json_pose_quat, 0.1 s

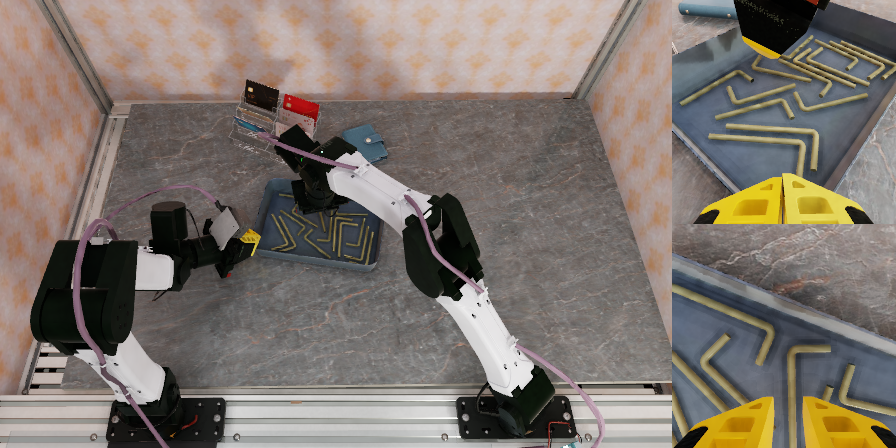R 422 43 46, 29 6 -95, 21 -98 0, 15. L 333 171 56, 46 -78 -43, -86 -52 2, 0. Camera -149 9 952, 50 0 -87, -1 -100 0
{"right": {"position": [0.422, 0.043, 0.046], "rotation": [0.015, -0.983, -0.107, -0.150], "gripper": 0.015}, "left": {"position": [0.333, 0.171, 0.056], "rotation": [0.272, 0.739, -0.410, 0.460], "gripper": 0.000}}

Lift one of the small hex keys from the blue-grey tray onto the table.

{"right": {"position": [0.430, 0.045, 0.040], "rotation": [0.024, -0.981, -0.115, -0.156]}, "left": {"position": [0.329, 0.173, 0.042], "rotation": [0.268, 0.736, -0.411, 0.466]}}
